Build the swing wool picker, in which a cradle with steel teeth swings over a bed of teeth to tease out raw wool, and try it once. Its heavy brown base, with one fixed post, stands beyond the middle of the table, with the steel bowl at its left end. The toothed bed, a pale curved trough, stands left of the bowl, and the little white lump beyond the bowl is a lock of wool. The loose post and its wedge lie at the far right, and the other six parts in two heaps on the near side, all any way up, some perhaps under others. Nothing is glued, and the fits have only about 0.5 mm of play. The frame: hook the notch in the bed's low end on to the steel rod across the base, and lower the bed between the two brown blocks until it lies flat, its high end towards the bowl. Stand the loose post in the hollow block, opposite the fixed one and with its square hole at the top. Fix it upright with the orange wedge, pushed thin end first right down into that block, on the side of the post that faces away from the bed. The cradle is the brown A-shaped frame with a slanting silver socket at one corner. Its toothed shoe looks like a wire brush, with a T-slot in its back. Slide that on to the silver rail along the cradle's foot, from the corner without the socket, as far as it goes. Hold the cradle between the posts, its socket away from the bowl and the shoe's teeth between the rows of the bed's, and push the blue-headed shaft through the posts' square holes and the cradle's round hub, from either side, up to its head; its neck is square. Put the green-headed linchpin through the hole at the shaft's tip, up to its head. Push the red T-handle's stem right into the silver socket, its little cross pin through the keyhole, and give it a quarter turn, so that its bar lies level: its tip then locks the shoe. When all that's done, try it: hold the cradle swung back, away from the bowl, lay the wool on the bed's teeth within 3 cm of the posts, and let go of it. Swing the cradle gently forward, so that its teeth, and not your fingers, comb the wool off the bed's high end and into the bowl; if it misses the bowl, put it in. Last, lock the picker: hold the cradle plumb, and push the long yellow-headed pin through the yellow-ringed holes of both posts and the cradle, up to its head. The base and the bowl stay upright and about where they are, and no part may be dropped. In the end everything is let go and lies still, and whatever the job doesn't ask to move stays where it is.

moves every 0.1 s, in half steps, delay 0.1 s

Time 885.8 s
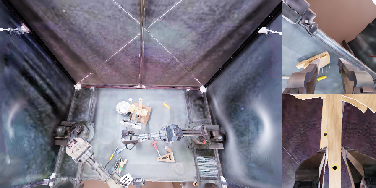C565 R495748328530523593405510528022 L473763213483598511423494436033

R516520495503498510490
R514518495502498506490
R514520495502500506490
R516522493502500508490
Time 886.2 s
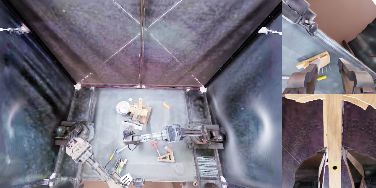C565 R497748328527523593404501528022 L473763213483598511423494436033

R514526497
R510530499498500496490
R506536500498500492490
R506542502498500492490
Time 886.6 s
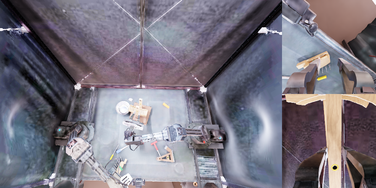C565 R498748328526523594404496528022 L473763213483598511423494436033

R508542502498500492490
R506548500495500490490
R508554502495500490490
R508558502495500490490
